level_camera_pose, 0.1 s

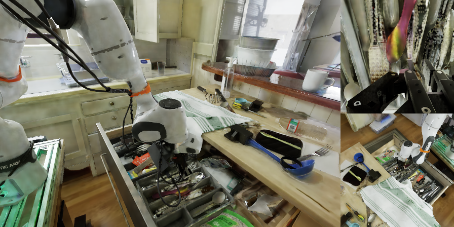R 73 539 497, 19 98 8, -41 1 91, 20. Camera 417, 2 45 89, 100 -4 0
R518635374519598508459501591020

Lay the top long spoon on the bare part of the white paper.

R518635374519598508458501591020
